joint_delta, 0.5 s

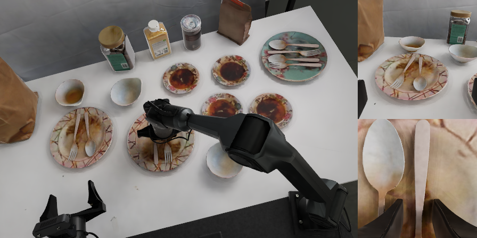R joints 63 133 -102 -2 56 52, 337 57 19, 13 9 -99, -7 -99 -10, 29. L joints 1 -2 0 4 16 -6, 182 312 177, 98 7 -19, 8 -100 4, 100. Camera -19 -13 838, 44 1 -90, -23 -97 -12

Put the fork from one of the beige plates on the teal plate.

R498500500500500500497
